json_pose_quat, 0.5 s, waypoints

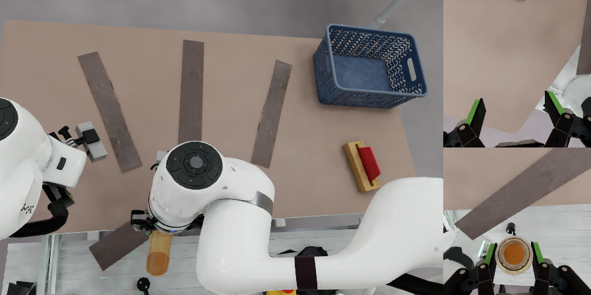R 206 182 120, -14 9 -99, -4 -100 -9, 52. L 316 407 105, 0 0 -100, -84 -54 0, 87. Camera 146 208 857, 31 -21 -93, -5 -98 20
{"right": {"position": [0.206, 0.182, 0.120], "rotation": [0.044, -0.996, 0.019, 0.073], "gripper": 0.052}, "left": {"position": [0.316, 0.407, 0.105], "rotation": [0.000, -0.879, 0.477, 0.002], "gripper": 0.087}}

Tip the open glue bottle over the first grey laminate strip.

{"right": {"position": [0.204, 0.184, 0.119], "rotation": [0.049, -0.993, 0.020, 0.107], "gripper": 0.012}}
